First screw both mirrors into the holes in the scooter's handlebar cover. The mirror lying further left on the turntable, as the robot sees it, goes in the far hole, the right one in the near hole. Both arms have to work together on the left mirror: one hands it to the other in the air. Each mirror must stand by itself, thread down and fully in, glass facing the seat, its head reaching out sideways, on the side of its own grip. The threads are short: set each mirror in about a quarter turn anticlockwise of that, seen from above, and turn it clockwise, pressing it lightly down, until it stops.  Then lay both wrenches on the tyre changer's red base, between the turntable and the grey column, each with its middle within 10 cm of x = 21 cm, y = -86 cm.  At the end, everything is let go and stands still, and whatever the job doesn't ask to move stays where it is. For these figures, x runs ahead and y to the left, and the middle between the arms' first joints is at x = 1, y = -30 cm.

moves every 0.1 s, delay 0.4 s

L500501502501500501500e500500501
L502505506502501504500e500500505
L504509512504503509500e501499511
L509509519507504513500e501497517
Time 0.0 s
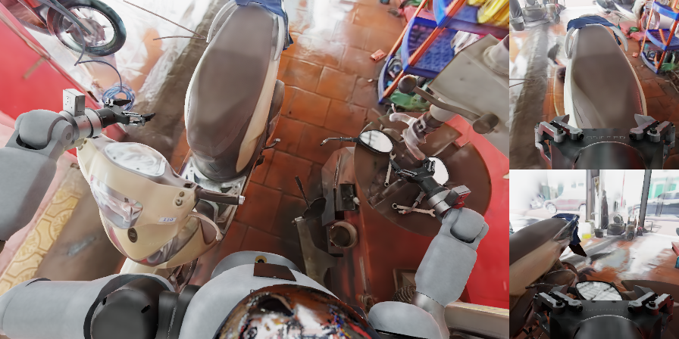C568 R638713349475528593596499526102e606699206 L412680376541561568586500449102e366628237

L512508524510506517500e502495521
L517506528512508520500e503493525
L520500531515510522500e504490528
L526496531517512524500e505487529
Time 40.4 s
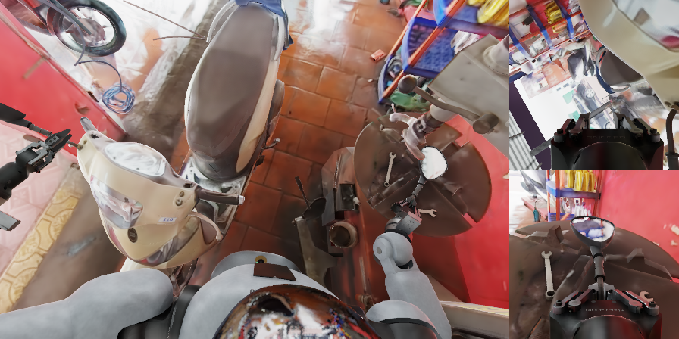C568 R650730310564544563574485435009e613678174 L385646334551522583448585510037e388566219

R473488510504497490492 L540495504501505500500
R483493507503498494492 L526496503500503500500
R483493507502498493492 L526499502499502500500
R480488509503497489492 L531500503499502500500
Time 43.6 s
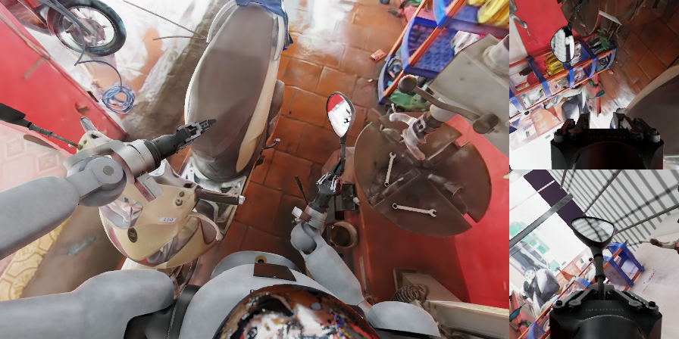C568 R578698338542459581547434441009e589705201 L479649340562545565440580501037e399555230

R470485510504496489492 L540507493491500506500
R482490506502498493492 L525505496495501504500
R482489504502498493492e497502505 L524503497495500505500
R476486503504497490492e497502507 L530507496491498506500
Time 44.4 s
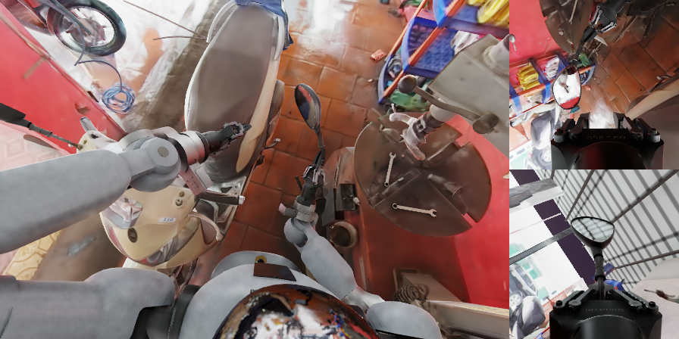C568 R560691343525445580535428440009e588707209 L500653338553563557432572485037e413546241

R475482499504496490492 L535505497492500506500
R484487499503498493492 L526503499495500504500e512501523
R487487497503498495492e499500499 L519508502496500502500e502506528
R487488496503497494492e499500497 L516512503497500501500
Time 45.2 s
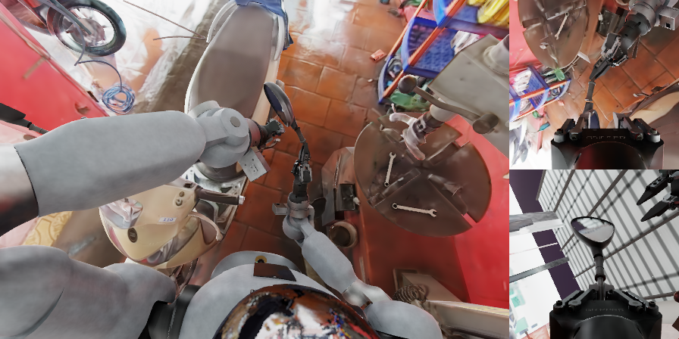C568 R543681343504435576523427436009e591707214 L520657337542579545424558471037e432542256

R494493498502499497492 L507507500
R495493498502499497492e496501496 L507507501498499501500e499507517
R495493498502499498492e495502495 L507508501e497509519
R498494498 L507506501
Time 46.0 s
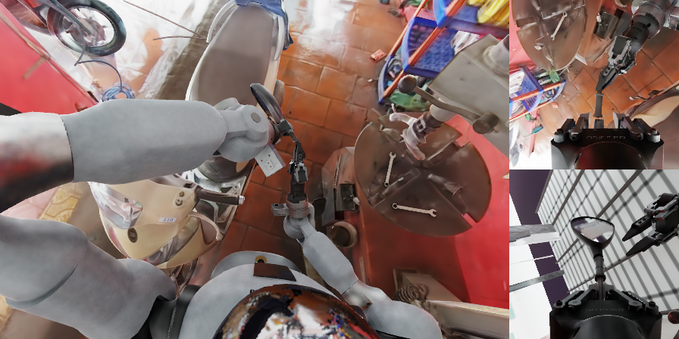C568 R538677342497432573520428434009e590707213 L525662338540581543423555468037e433545267

R500498499 L501503499
R500498499 L501502499
hold
hold
hold
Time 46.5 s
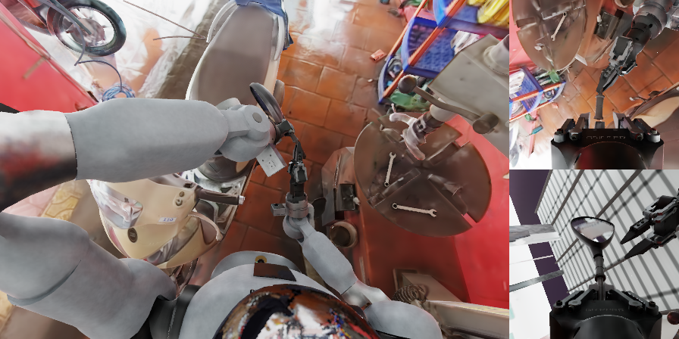C568 R537676342497432573520428434009e590707213 L526662338540581543423555468037e434546268

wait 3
L504507506499502502500
L508514512498504503500
L509517517498505504500e509513529
L507516519499505505500e506515529
L506509512499504502500
L506507508
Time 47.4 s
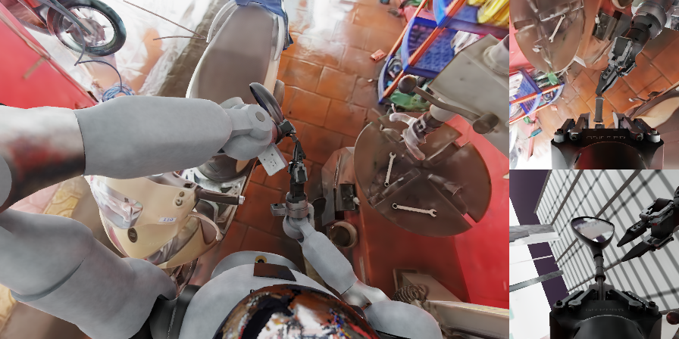C568 R537676342497432573520428434009e590707213 L528664339540582541421554470037e435546270

L505510506
L504512506e498513518
L502508505e492513517
L503505502
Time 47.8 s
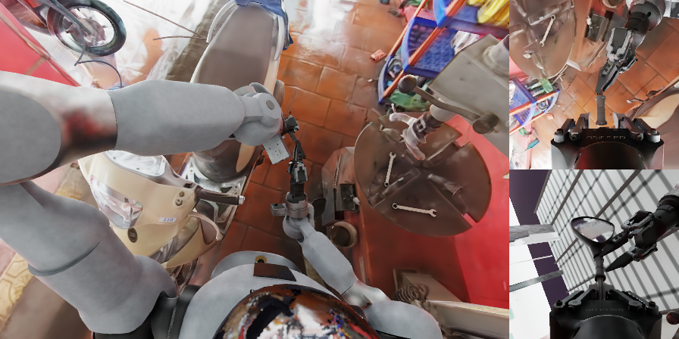C568 R537676342497432573520428434009e590707213 L530670345538584537417549474037e439551280

L503505503
L502505503
L501505503e495510511
L501504503e493511512
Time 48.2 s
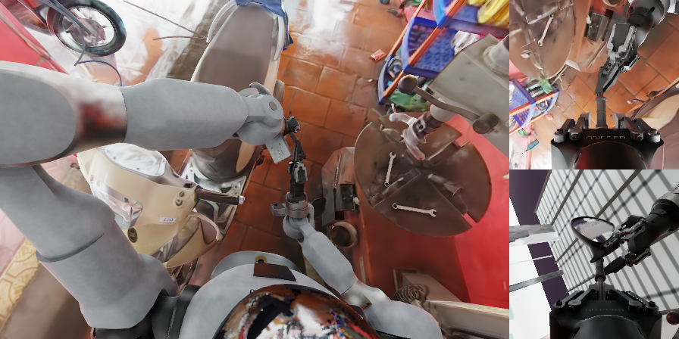C568 R537676342497432573520428434009e590707213 L532674346538585537417549474037e438555285

L502504502
L502503502
L500502502500500501463
L500501501500500501463e498504504
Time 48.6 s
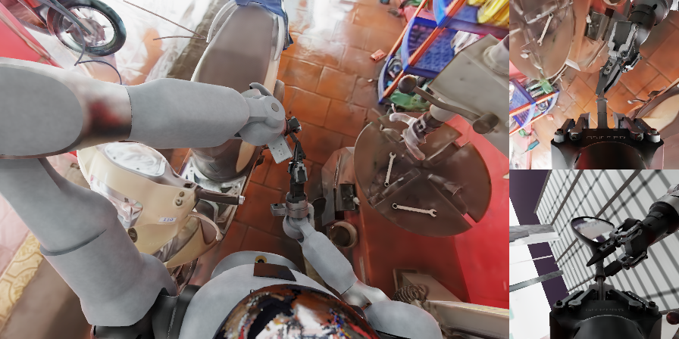C568 R537676342497432573520428434009e590707213 L533676347538585537417549474037e438557288

L500500501500500500473e496504503
L500500500500500500481
L499500500500500500481
L499500500500500500481
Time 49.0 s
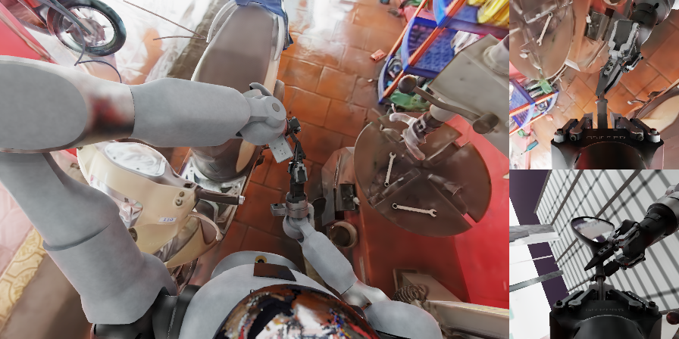C568 R537676342497432573520428433009e590707213 L533677348538585537417549474024e438559290

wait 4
R500500501500499499524
R500500501500499499524
R500500501500500499520
R500503501499500500506
R500503501
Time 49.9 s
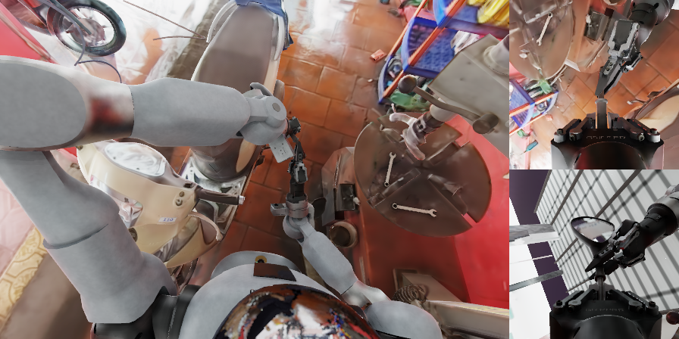C568 R537676342497432573520428433010e590707213 L533677348538585537417549474020e437559291

R500502501
hold
R501507494
R501513487
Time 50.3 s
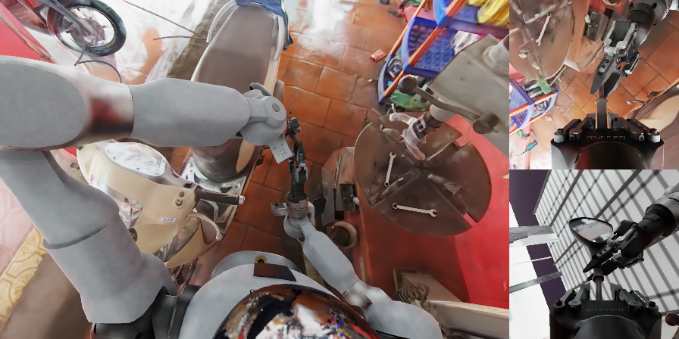C568 R537675341496431572520428433031e590707213 L533677348538585537417548474020e437559291

R498518477499497501500
R495518470499495502500
R495516470498494502500e504495475 Le493507505
R503511472496492507500 L496501500502501500490e489507504
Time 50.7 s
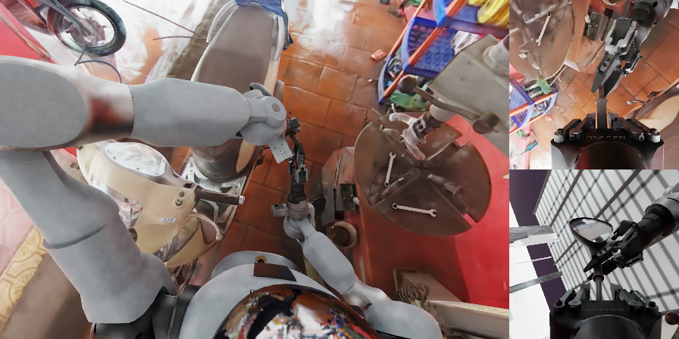C568 R537676340496431573520428433031e591706212 L533677348538585537417548474020e437559291

R512506473494491511500 L491505497504501499490
R524505481493496513500 L481509493507502500490
R533505489493500513500 L473512491509503501490
R529503495495501510500 L476508492508503500490
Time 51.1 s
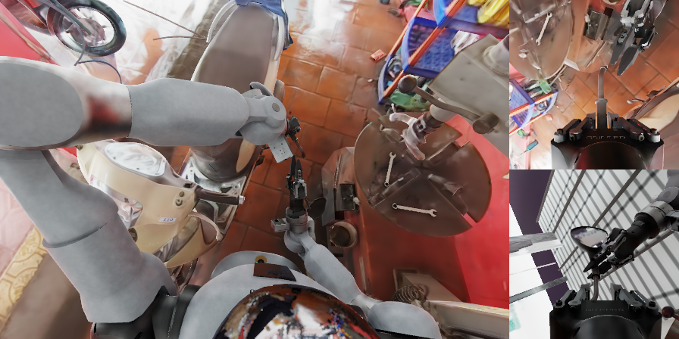C568 R536683329493433574528428437031e592705204 L533677348538584538417549475020e435560291

R530504497494502509500 L476507491508504500490
R534506498493503511500 L475506493509504500490
R531505497494503510500e500493482 L475507491508504501490
R531505499494504510500e499493483 L475505491508504501490
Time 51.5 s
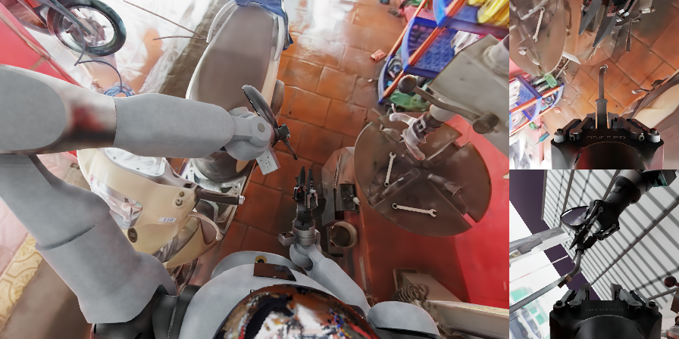C568 R546686323501440580544428446031e597700194 L526680347540580545416552482020e430561290

R536507500494504511500 L473502492509505500490
R532505499495503510500 L474502492507505500490
R532505500494503510500 L474500491506505501490
R534506500494504511500 L473495492507507501490e485491478
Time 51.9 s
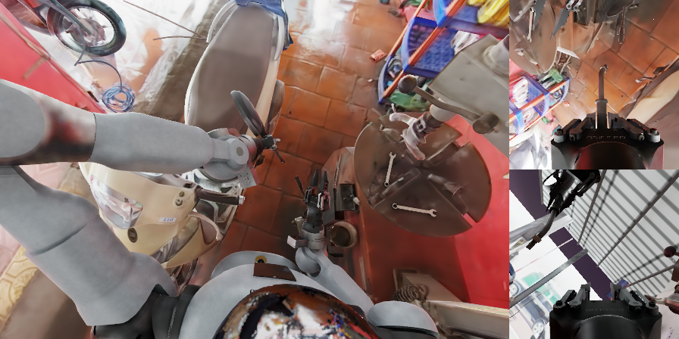C568 R558689323512449585552430451031e598697188 L517682345543574552416553494020e424561287

R531504500495503510500 L475495492507506501490e487492478
R531505501495503510500 L475493492505506502490
R534505501494504511500 L475489492504508502490
R531504501495503510500e500493488 L477487495504507502490
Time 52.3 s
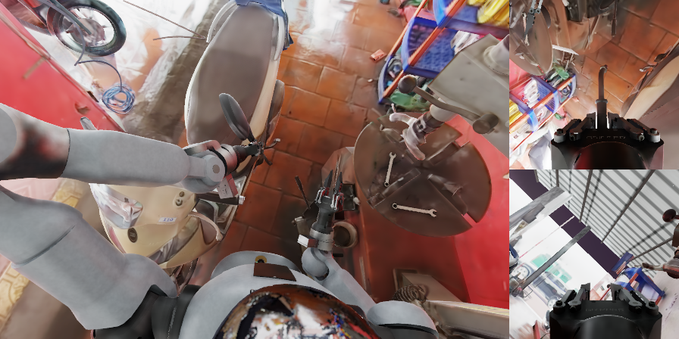C568 R572693323524460589561435454031e600694183 L507683342547568556415553507019e417560281

R531503502495503510500e499493489 L477486495504507502490
R535506502494504512500 L477483493504509503490
R530503502496504510500 L478484496504507503490
R530504503496504510500 L477481496504508503490
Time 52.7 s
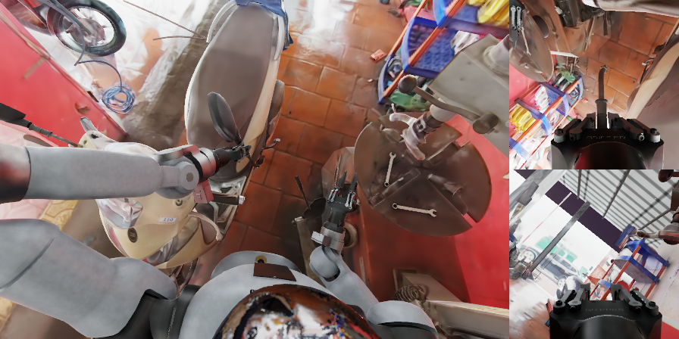C568 R586697324534474590569442457031e602690179 L496679338552566555416550521019e410556268

R533509504494504513500 L474478494504510504490
R526504503495503510500 L478480500504506503490
R523504502496503509500 L478480500503506504490
R526510503494504512500 L476477495503509505490
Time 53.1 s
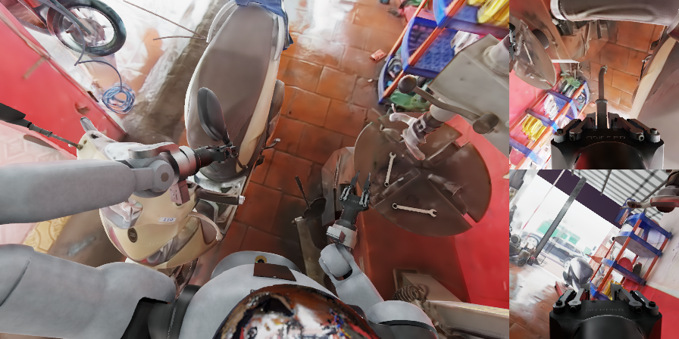C568 R597700325541486590575449458031e602688176 L489674335556566550417546533019e407553255

R521507503495503509500 L479479500504506504490
R519505503496503510500 L479479500503506504490
R521512503494504513500e493505500 L478476494502508506490
R518506503496504509500 L480477500503505505490
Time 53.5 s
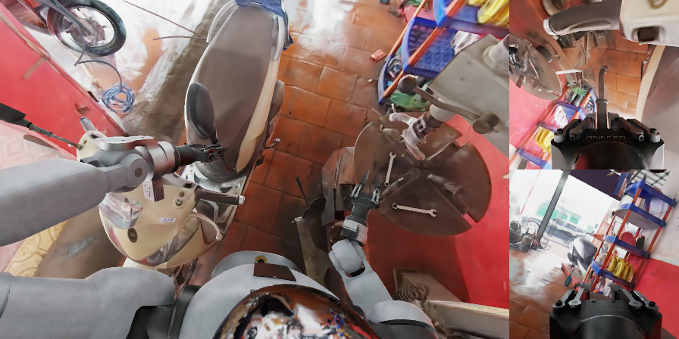C568 R608705326547502588581459458031e602687175 L480667331559567545420540544019e407550241

R517506503497504510500 L482478496502506505490
R518514503495504513500 L481476488501508507490
R516508503496503509500 L484478494502505506490
R514508503496503510500 L487480490500504506490
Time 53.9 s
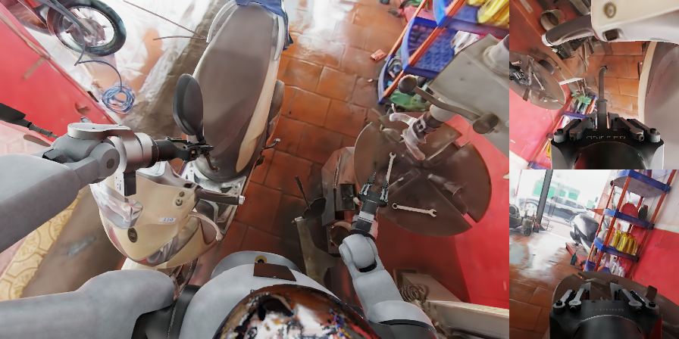C568 R616711327549517585585469457031e601688175 L472659329559570540423534553019e410548228

R515514503494504513500 L487479481498506508490
R514508503496503509500 L489480488500505507490
R514509504496503510500 L493481485499504508490
R515517503494504514500 L494482476496504510490
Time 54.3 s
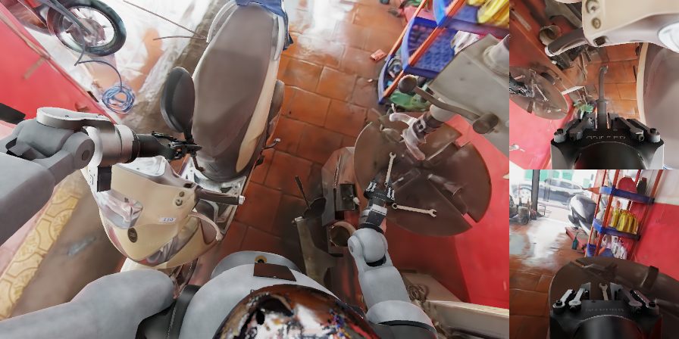C568 R622716328549531581587479455031e600690177 L466651324556575534426529560019e414547219

R514509504497504509500e513500513 L496484483498504507490
R514509504497504509500e521496513 L496486484498503507490
R513514504494502510500 L495486480497503508490
R515511504495503509500 L496485482498504508490
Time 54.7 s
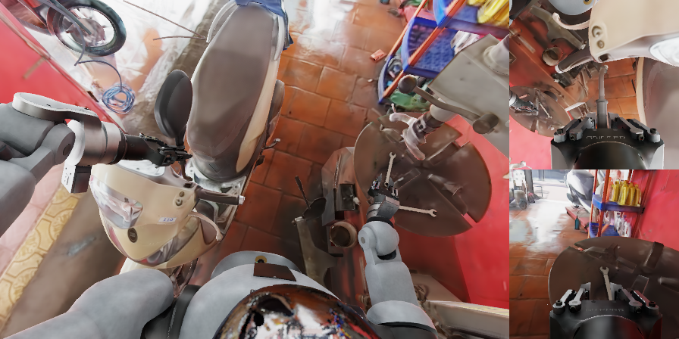C568 R626723328546546576588490453031e599693180 L462645315550583526427524564019e420546210

R514509506498503506500 L497493489498502505490
R510510508499502504500e524490510 L499499495499501503490e511498497
R508510507498501503500e531484509 L499502496500501502490e510498499
R509506505498500501500 L499504496500502502490
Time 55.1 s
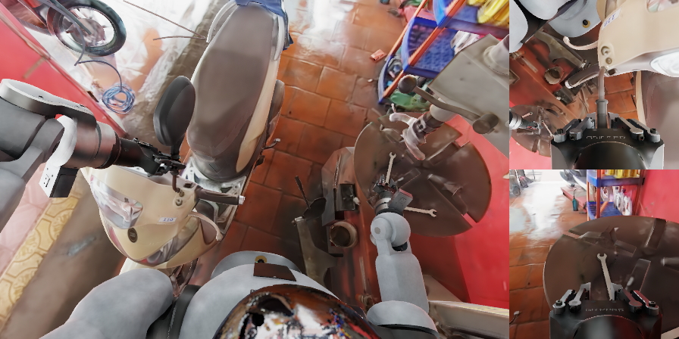C568 R631729330541558571586500449031e603693186 L461640306542589519428520566019e427546203

R506505505 L499504496
R504505504499500502500e519488506 L499503498499501502490
R504505504e525483507 L499503498
R507503505499500500500 L500503498
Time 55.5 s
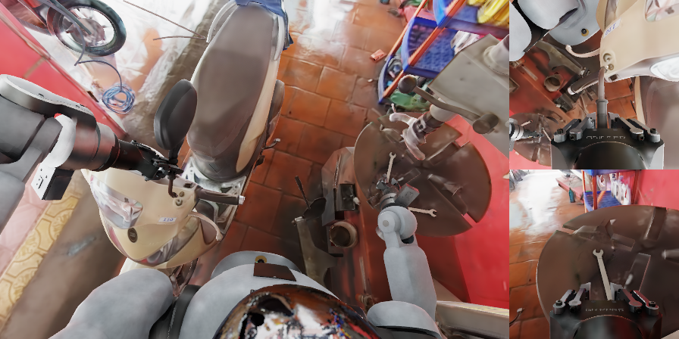C568 R635733332539562568585504447031e611690190 L460639303538591516428518567019e431545201

R504505504 L500503497500501502490
R503503502e511492504 L499502498
Re511491502
hold
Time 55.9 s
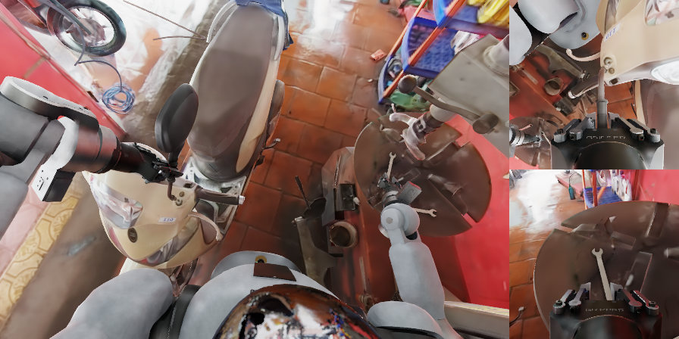C568 R636735334538564567585506447031e616687192 L460640302538591515428518567019e432545201

hold
hold
hold
hold
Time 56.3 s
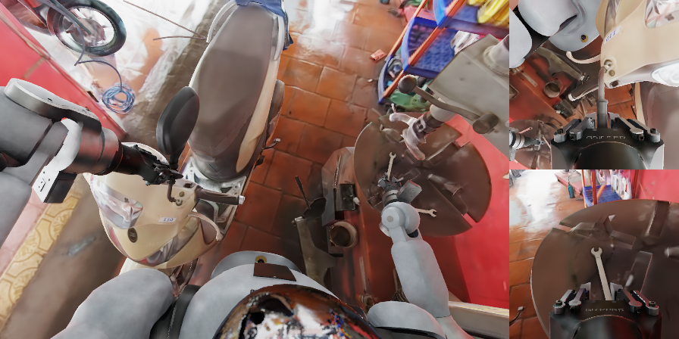C568 R637736334538564567584506447031e619685193 L460640301536592515428517568019e432545201

hold
L500503501
L500505500
L501507499
L501507498
L500507499
L500507499
L501508500
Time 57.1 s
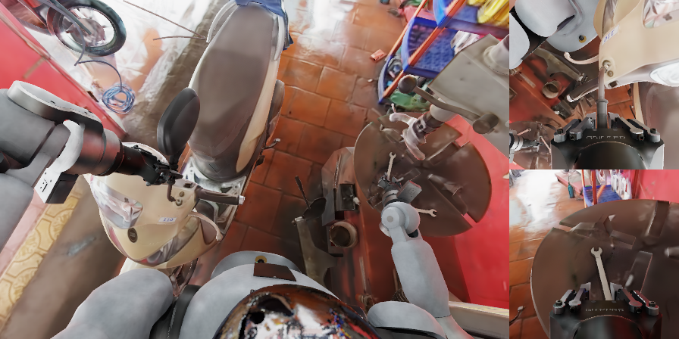C568 R637736334538564567584506447031e619685193 L460642301536592516429516568019e432545201

L501509500
L501507499e493500504
L500505499e494501503
L501504500
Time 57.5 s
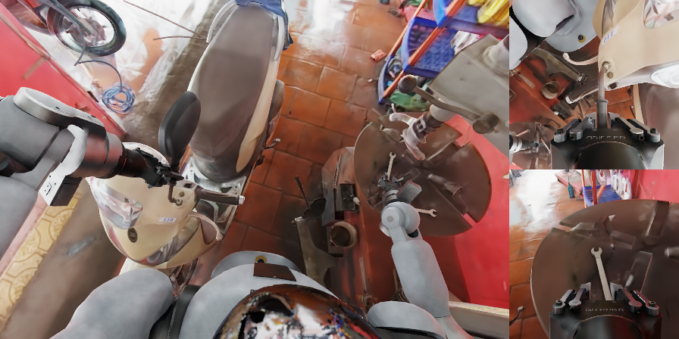C568 R637736334538564567584506447031e619685193 L460644301536592516429516568019e431545201

L500504500
L501504500
L501505500
L501505500
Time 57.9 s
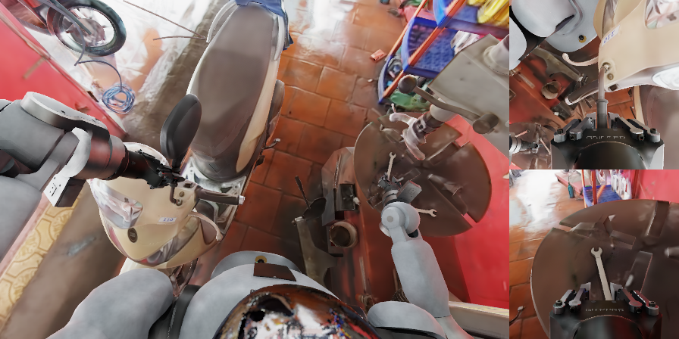C568 R637736334538564567584506447031e619685193 L459646301536592516429516568019e430545202

L501505499
L500504499
L500504500
L500505500
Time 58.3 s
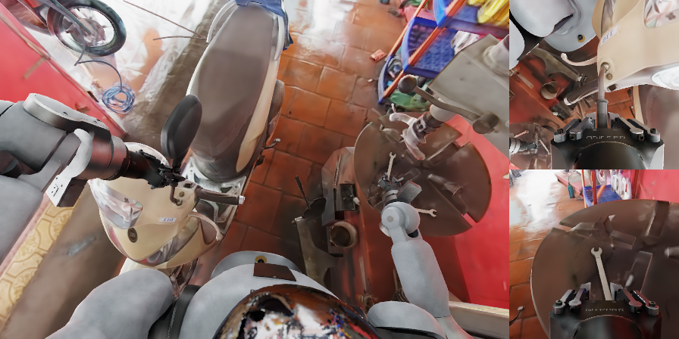C568 R637736334538564567584506447031e619685193 L460647301536592516429516568019e429545202

L500505500
L499505501
L499505501
L499504501
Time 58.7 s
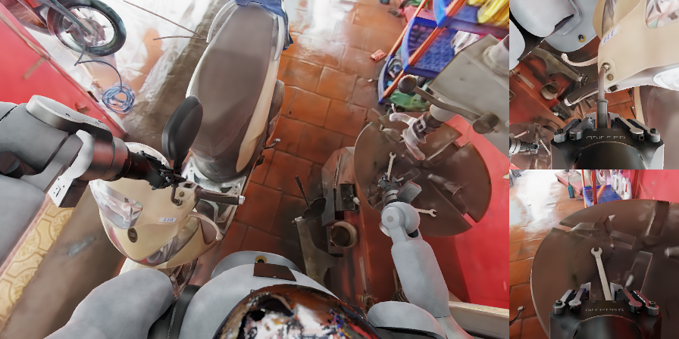C568 R637736334538564567584506447031e619685193 L460648301536592516429516568019e429545203

L499504501
L499504501
L499505501
L499505501
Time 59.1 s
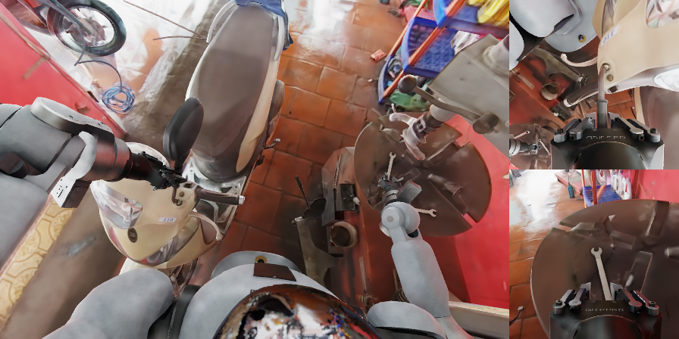C568 R637736334538564567584506447031e619685193 L460649301536592515429516568019e429545204

L499504501
L499504501
L499505501
L500500500
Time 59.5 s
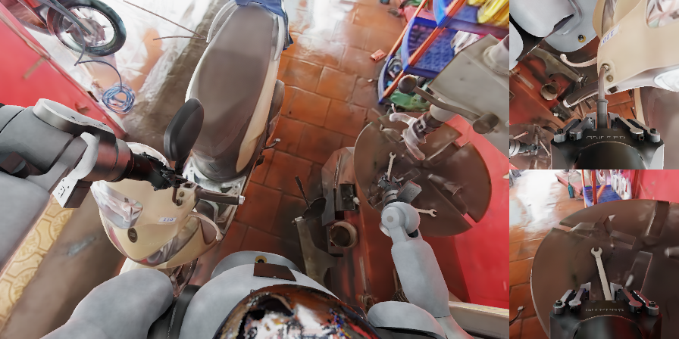C568 R637736334538564567584506447031e619685193 L460650301536592515429516568019e429545204

L500500500
hold
hold
hold
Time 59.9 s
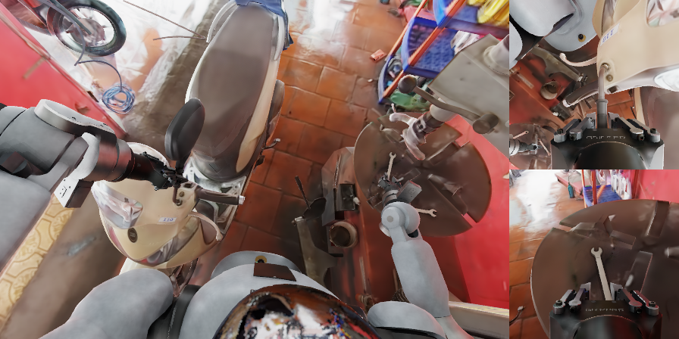C568 R637736334538564567584506447031e619685193 L460650302536592516429517568020e428545205

L503502497500508501490
L507502494500516502490
L508503493500520502490
L508503493500520502490
L507503492501519503490
L507503492501519503490
L506504491500520503490e483503515
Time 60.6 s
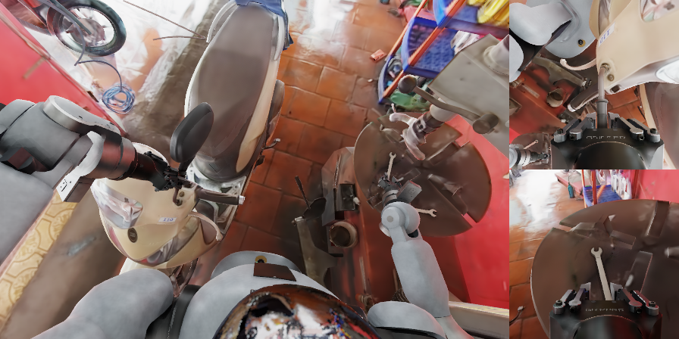C568 R637736334538564567584506447031e619685193 L462650300536593511439515578019e425545207

L506504491500520502490e484503516
L506503490500520502490
L505503490500520502490
L504503489500520502490
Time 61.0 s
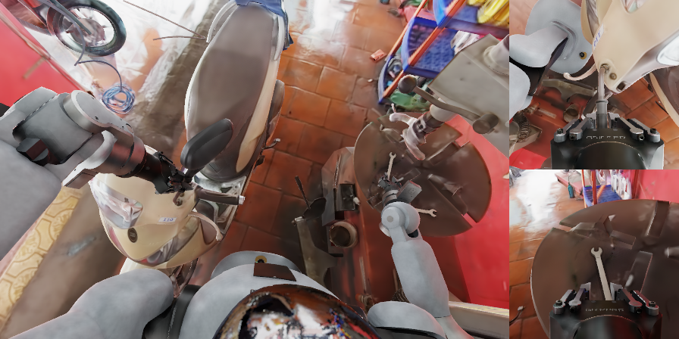C568 R637736334538564567584506447031e619685193 L464651297534594502463512592020e420545211

L503503489500520503490
L502503489500520503490
L502503489500520502490
L501503490500519502490
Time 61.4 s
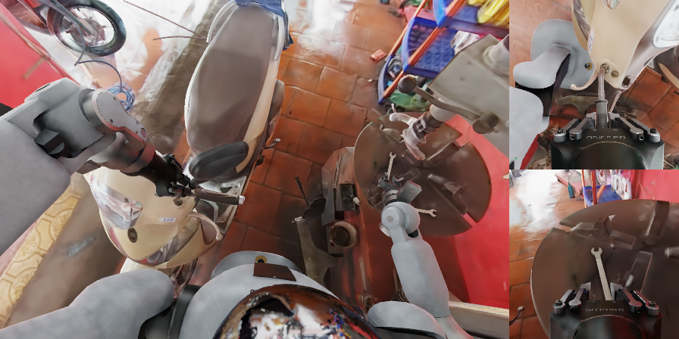C568 R637736334538564567584506447031e619685193 L466652293530595493490510599020e416546217

L501502490500520502490
L500502490500520503490
L500503491500520503490e503497508
L499503491500519502490
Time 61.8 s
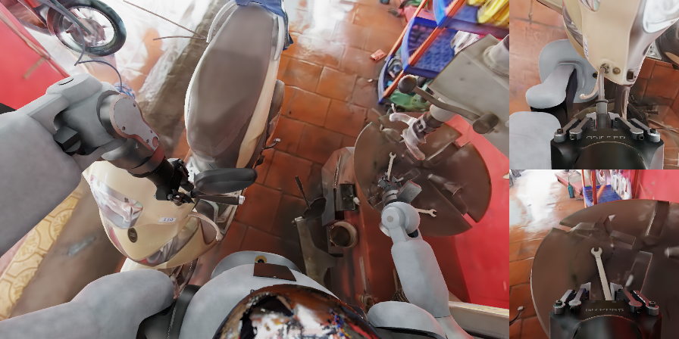C568 R637736334538564567584506447031e619685193 L466652288523596486518510598020e414546221

L499502492500517501490
L499502493500513501490
L499502494500512501490e508496500
L498503492500514502490e511495499
